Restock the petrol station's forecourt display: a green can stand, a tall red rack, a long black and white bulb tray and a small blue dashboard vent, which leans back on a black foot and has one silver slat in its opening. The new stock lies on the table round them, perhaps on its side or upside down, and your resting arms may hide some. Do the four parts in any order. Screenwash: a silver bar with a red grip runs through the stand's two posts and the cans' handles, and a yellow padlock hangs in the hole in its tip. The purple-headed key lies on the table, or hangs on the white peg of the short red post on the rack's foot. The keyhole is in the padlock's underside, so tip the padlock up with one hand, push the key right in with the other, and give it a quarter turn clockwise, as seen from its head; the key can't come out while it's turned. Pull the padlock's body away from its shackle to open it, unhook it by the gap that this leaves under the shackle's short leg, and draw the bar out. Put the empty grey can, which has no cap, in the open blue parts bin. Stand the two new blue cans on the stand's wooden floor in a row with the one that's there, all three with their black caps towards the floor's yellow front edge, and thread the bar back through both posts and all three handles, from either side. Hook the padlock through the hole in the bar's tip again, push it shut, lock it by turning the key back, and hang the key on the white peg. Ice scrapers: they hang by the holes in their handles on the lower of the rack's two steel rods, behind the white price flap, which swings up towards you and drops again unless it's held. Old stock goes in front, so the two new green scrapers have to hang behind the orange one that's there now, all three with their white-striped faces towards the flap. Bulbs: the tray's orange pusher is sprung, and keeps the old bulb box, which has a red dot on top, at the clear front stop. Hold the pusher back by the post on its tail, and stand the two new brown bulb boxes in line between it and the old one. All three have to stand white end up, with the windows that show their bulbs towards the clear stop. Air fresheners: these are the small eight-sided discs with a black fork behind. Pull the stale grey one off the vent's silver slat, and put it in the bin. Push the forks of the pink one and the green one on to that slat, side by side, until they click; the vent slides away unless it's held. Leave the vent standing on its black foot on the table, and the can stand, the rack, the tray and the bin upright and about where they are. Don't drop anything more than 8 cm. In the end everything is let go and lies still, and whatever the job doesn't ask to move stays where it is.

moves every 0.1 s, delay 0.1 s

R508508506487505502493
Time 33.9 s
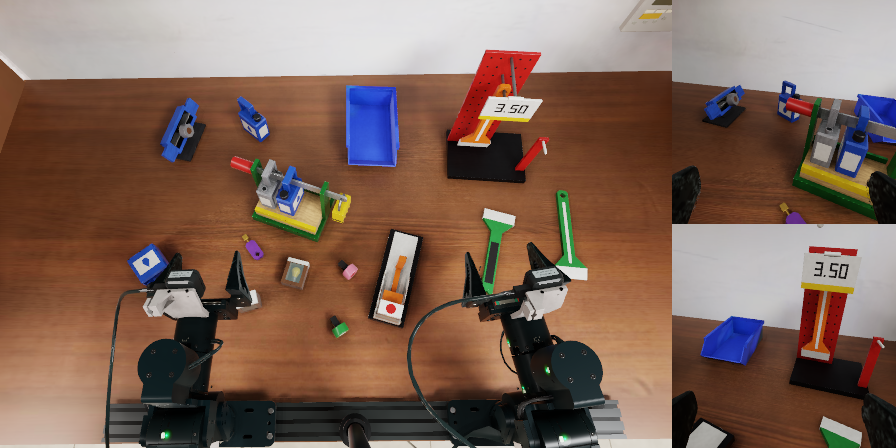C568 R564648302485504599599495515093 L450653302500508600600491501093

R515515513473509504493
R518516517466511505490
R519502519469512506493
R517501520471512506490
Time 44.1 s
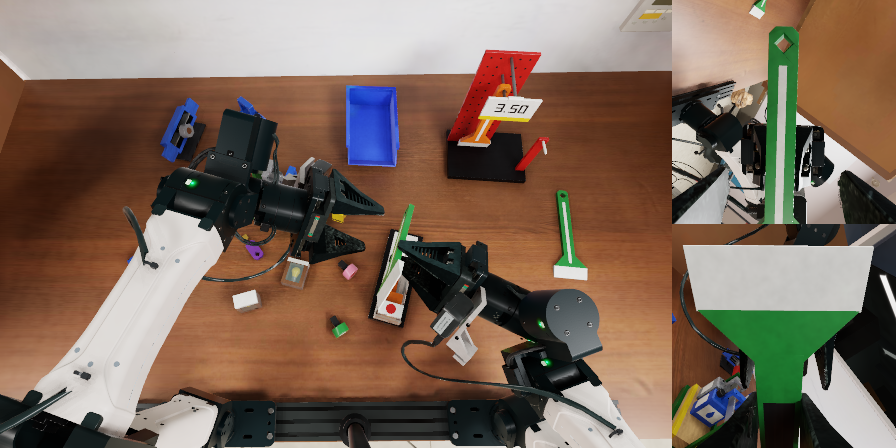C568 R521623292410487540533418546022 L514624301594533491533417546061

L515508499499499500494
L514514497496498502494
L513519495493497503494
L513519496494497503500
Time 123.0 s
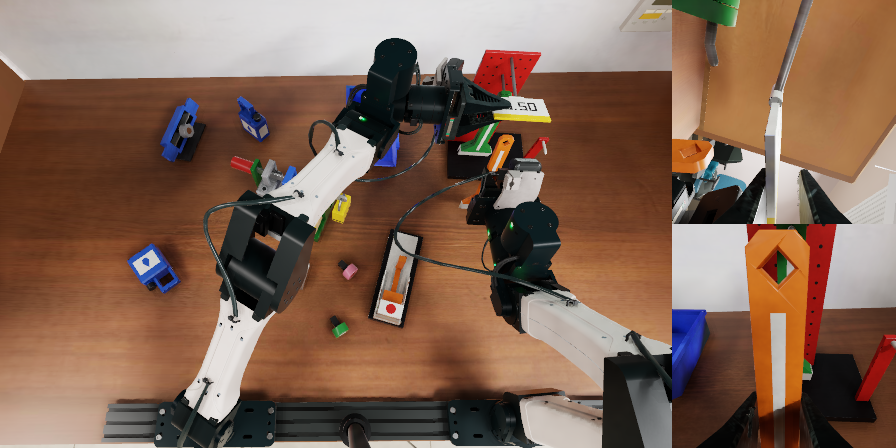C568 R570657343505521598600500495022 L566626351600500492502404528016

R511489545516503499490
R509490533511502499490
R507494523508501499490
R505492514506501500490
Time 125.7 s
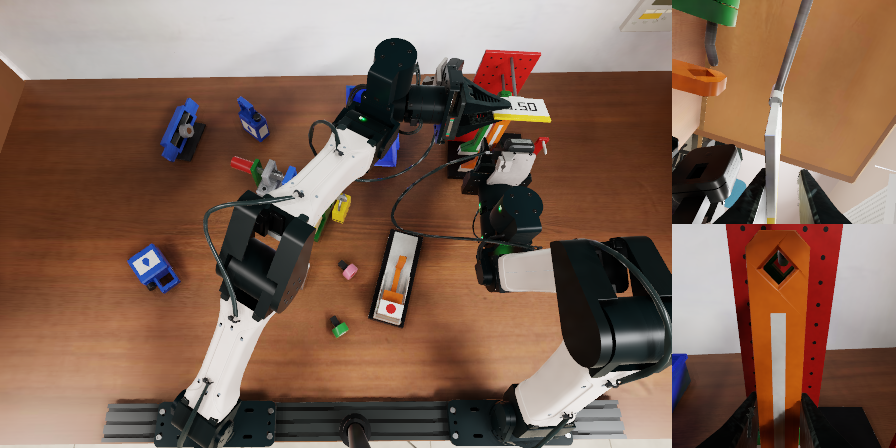C568 R572657358508504600600500492022 L566626351600500492502404528016

R502498501
hold
R499505500
R499505500497499501490
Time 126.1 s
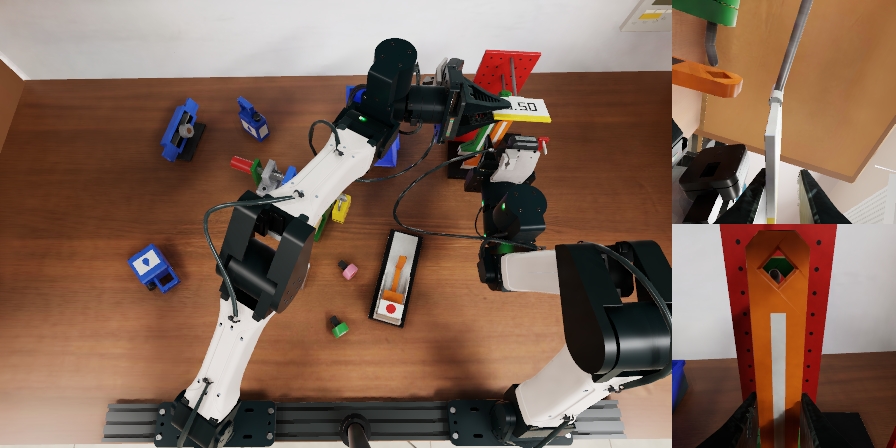C568 R573656358508503600600500492022 L566626351600500492502404528016

R499505500497499501490
R499502500
hold
hold
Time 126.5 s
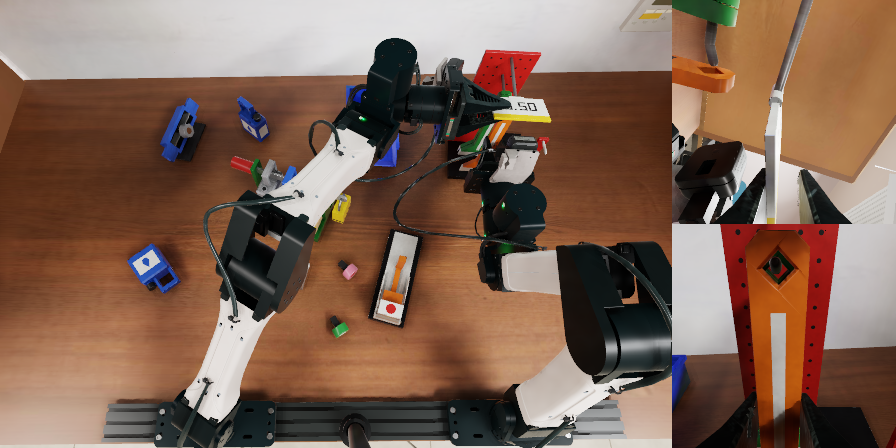C568 R573657358508505600600501492022 L566626351600500492502404528016

hold
hold
hold
R500500501
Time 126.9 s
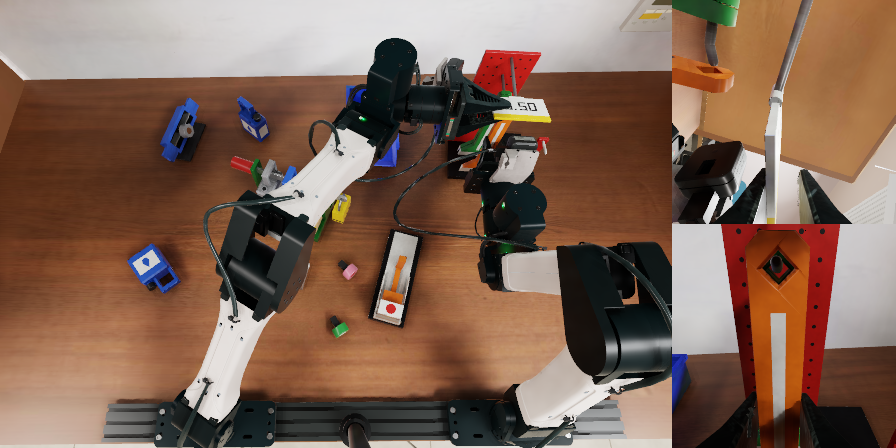C568 R573657358507505600600501493022 L566626351600500492502404528016

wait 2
R500501501
hold
R500501502
R500502501
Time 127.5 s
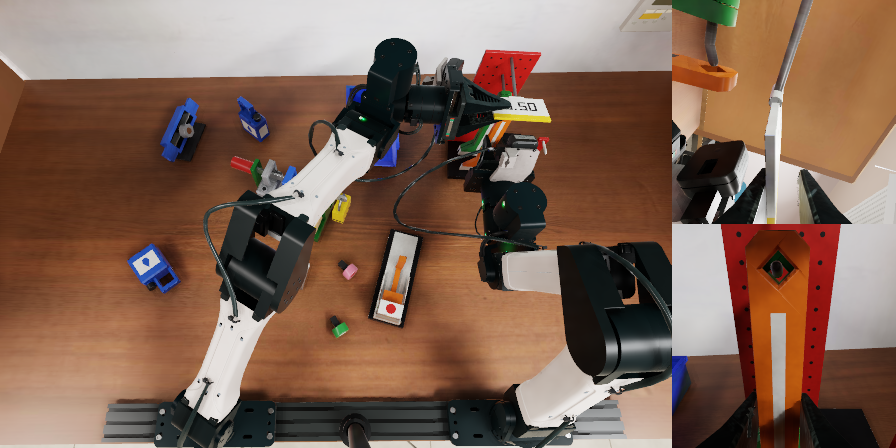C568 R573656358507505600600501493022 L566626351600500492502404528016

R500502501
R500503501
R500503502
R500503502
R500504502
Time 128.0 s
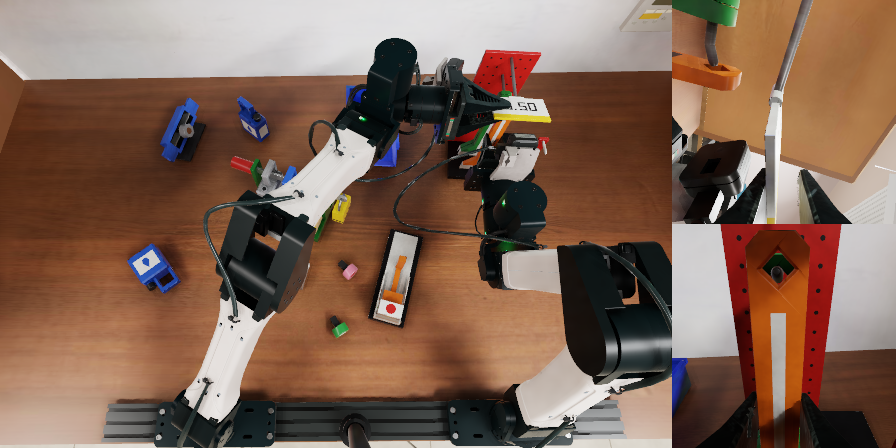C568 R573656359507504600600501493022 L566626351600500492502404528016

R500505501
R500506502
R500506502
R500506502
R500507502
R500506503
R500506504
R500506504
R500506503
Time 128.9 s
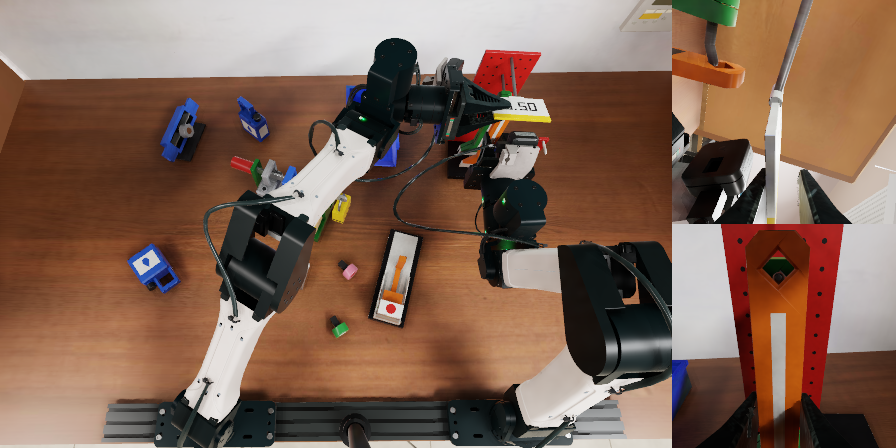C568 R573655359507504600600501493022 L566626351600500492502404528016

R501506503
R501506503
R500506503
R500505503
R500504501
R500504500
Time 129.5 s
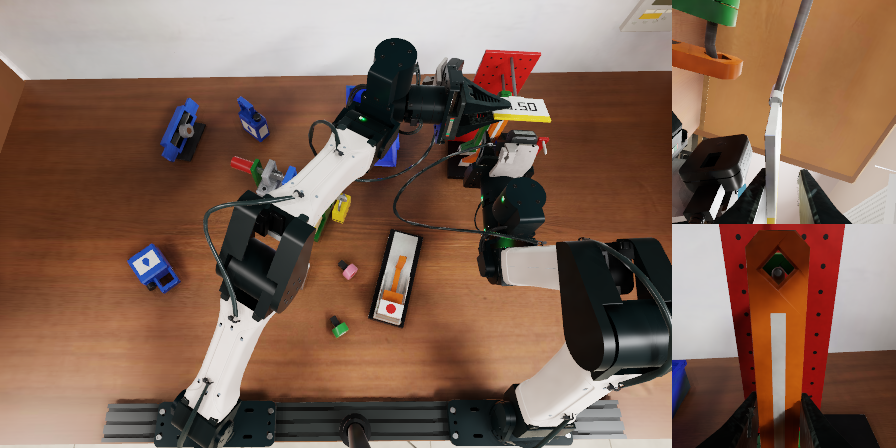C568 R573656360507505600600501493022 L566626351600500492502404528016

R500504499
R500503499
R500502499
hold
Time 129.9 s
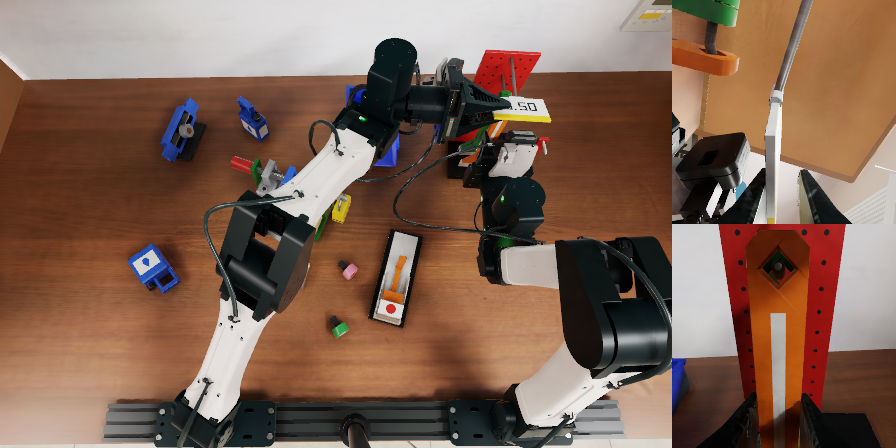C568 R573657360507505600600501493022 L566626351600500492502404528016

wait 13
R500502502
R501502505
R501502508501500499490
R501500511
R502500514
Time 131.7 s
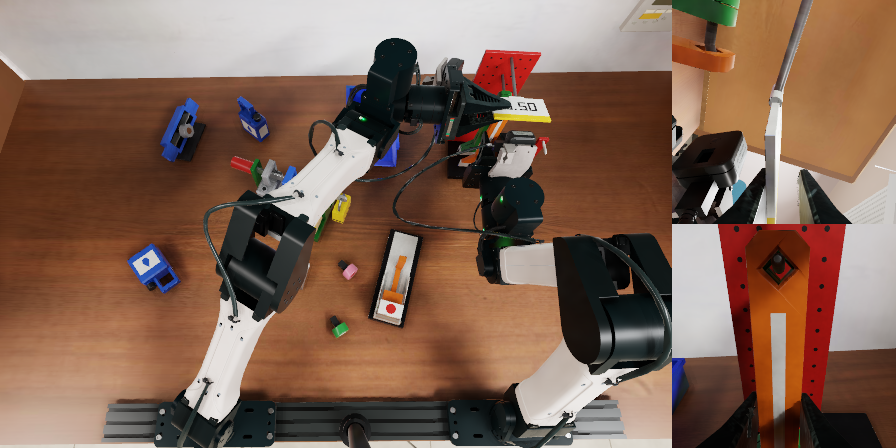C568 R573657361507504600600501493022 L566626351600500492502404528016

R502500514
R501499511
R501497508
R501498506
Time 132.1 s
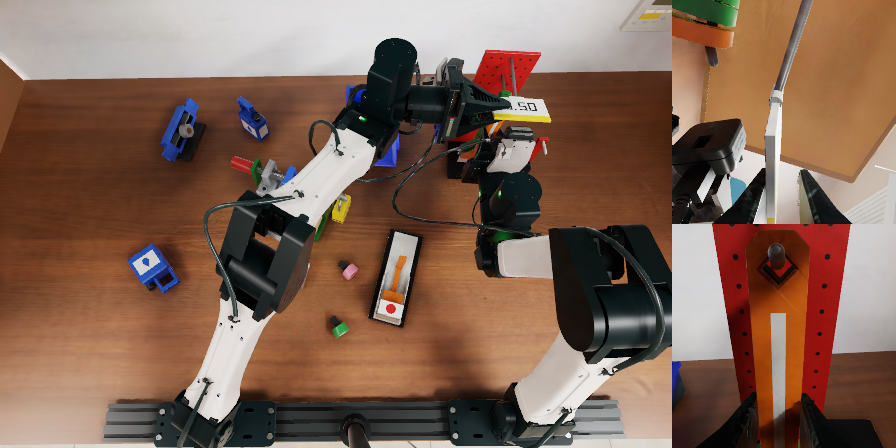C568 R573658364507504600600501493022 L566626351600500492502404528016

R501497506
R501497506
R501497505
R501498504
R501498503
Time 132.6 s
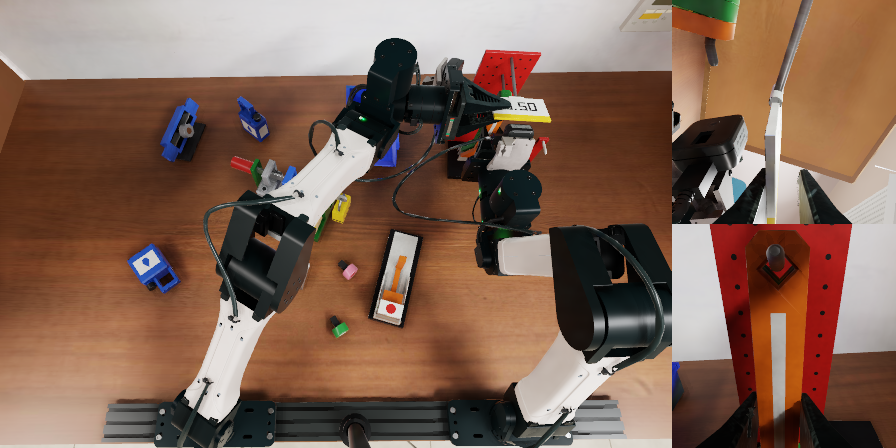C568 R573658365508504600600501492022 L566626351600500492502404528016

R500498502
hold
hold
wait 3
R499499500501500500524
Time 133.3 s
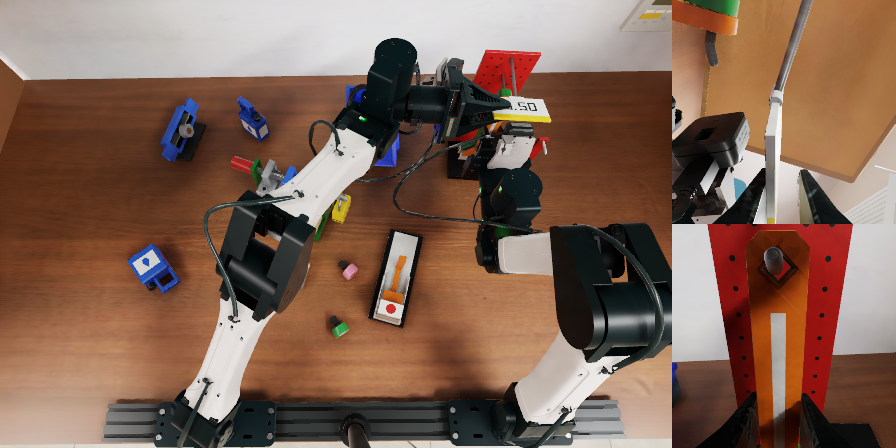C568 R573658365508504600600500492022 L566626351600500492502404528016

R500499500501500500524
R500499500501500500515
hold
hold
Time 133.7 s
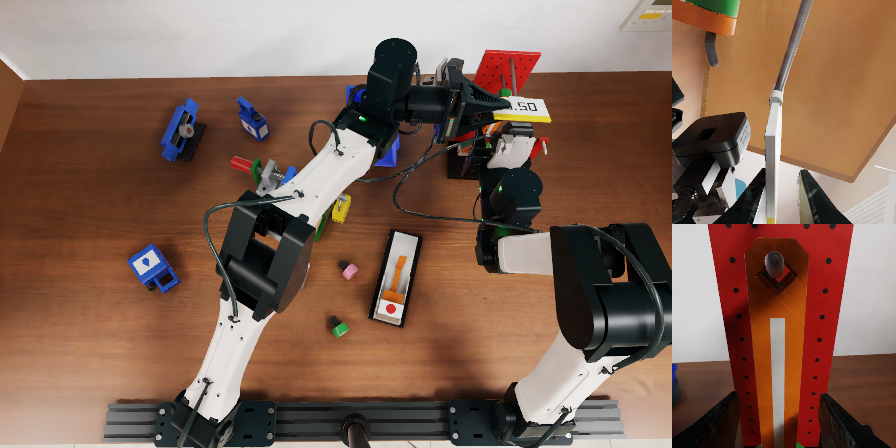C568 R573657365508504600600500492044 L566626351600500492502404528016

hold
R496500482
R493498466499500501500
R491507447491500501500
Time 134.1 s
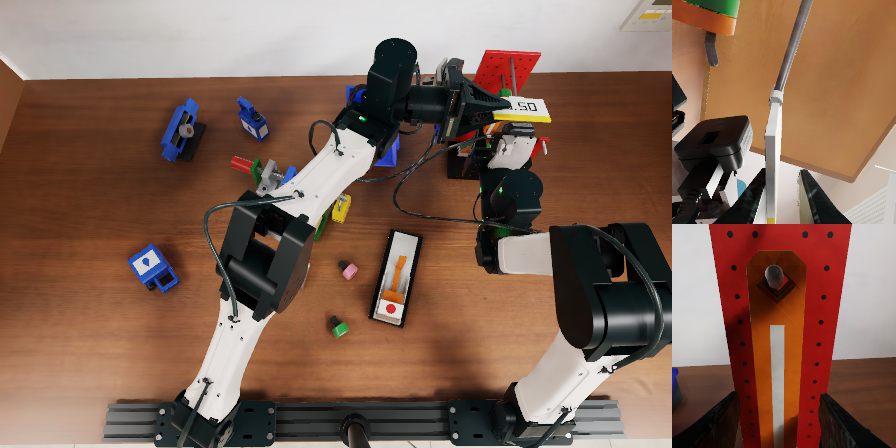C568 R573657364508503600600500492044 L566626351600500492502404528016

R491504438487500502500
R495497454491501502500
R501493473496502502500
R502498486498502502500
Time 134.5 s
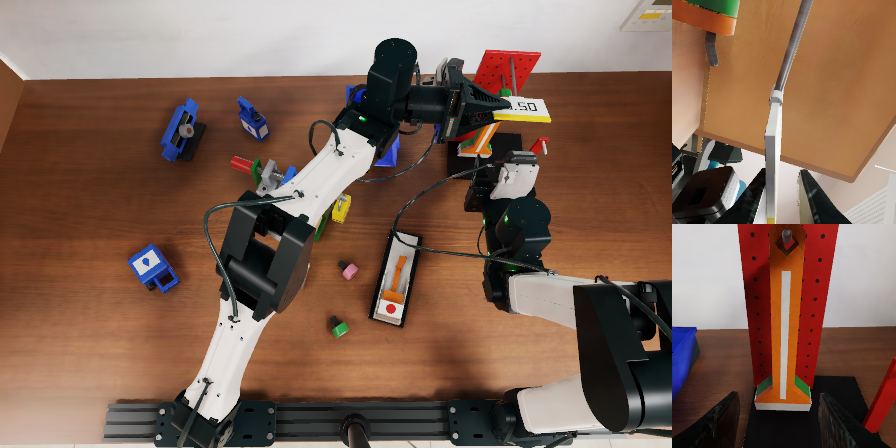C568 R572658349506514599600499494044 L566626351600500492502404528016

R501504488497502502500
R501504490498502502500 L499507496513501501500
R501504490 L498514493527502502500
R501503490 L499516494538501502500
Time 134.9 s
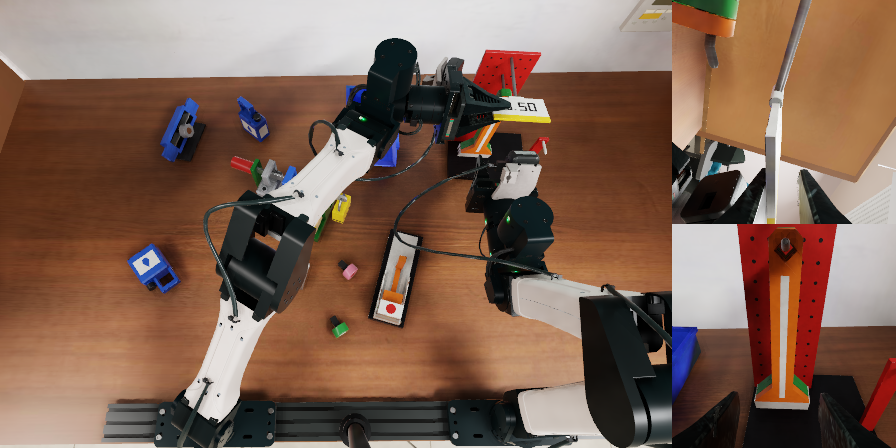C568 R572657348506515599600499494044 L566627351600501492503403524016

R501503490 L499512496546500501500
R501502493 L499508499550499500500
R500501496 L500509501552499500500
R499502498 L501513504551499501500
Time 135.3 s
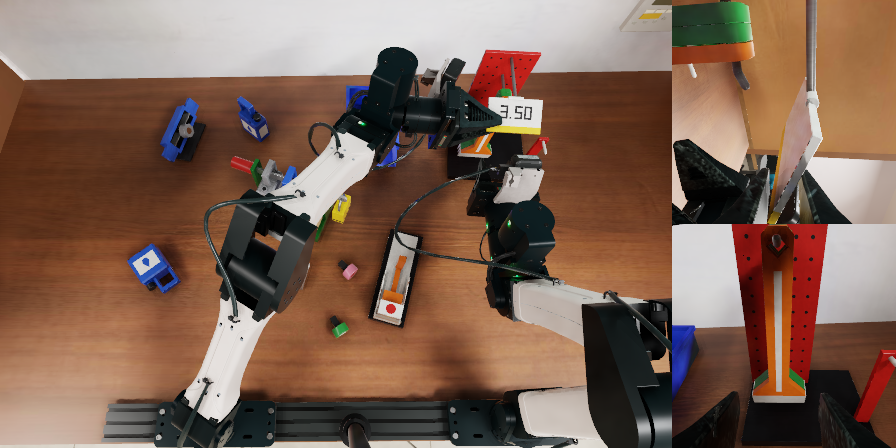C568 R573658346508516598600500492044 L566635350600506493505401485016

R498501498 L502517505551499501500
L503521508550498501500
L504525510550498501500
L504524512550497501500
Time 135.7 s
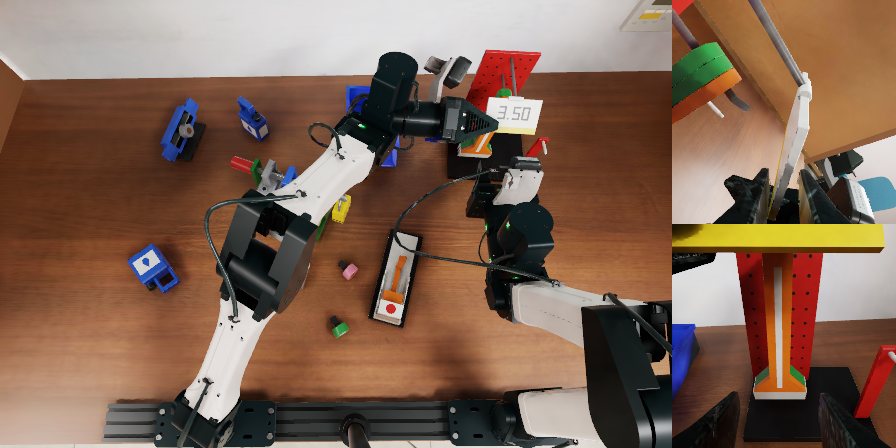C568 R572658346508517598600501492044 L566637352600509497505420440016

L503526514548496501500
L502527515546495501500
L501526516545495501500
L501516518546494500500
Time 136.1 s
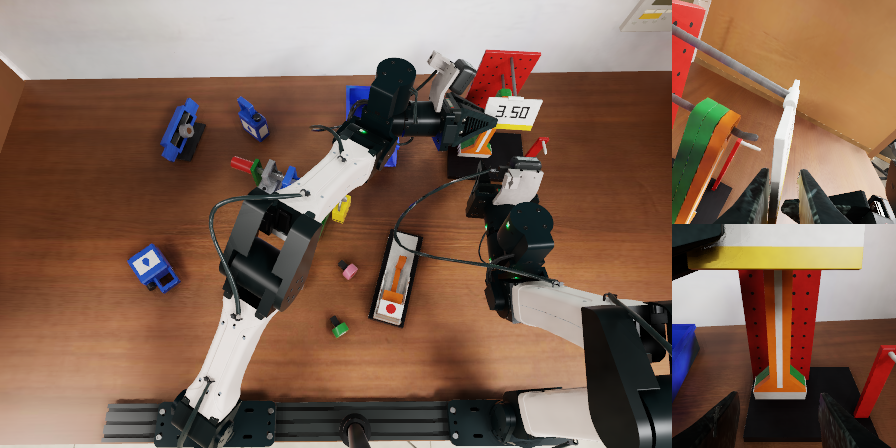C568 R572658346508517598600501492044 L566639356600505504506460409016

L500507521548493499500
L488500515540495499505
L476493509532496499505
L466495505519497500509
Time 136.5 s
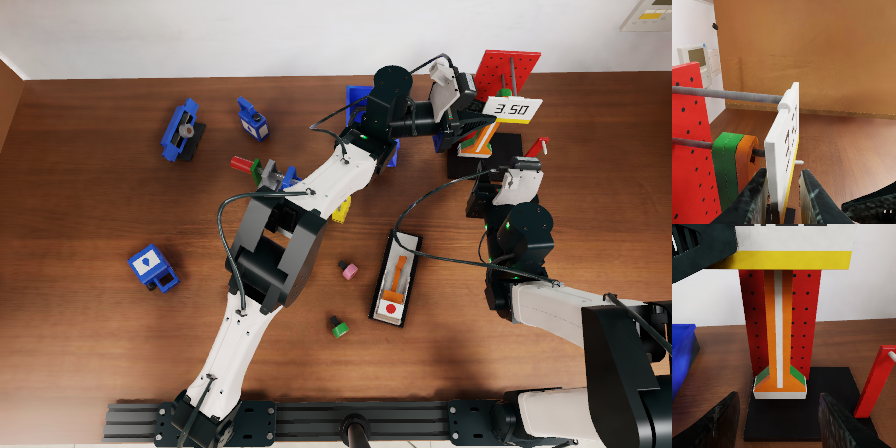C568 R572658346508517598600501492044 L566639359600499509509503400018

L460497502509498501507
L470488497506501499507
L482482493505503498500
L492483491503503498500
